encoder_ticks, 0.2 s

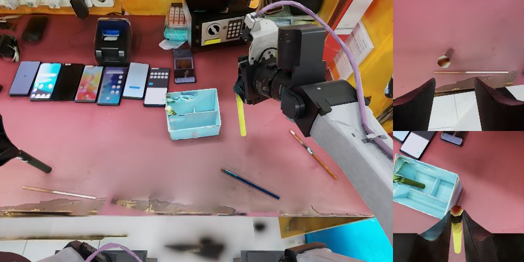R joints 12 81 67 -21 -16 -5, 388 -103 212, 71 43 -56, 47 -88 -8, 14. L joints 50 78 75 -64 30 52, 231 410 199, 59 -6 -80, -14 -99 -2, 50. Camera 31 -1 667, 46 0 -89, 0 -100 0
2185,2972,2810,1806,1868,1988,14,2614,2940,2904,1317,2384,2640,50

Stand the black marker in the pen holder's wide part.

2190,2949,2830,1822,1878,2002,0,2629,2951,2886,1350,2361,2593,51
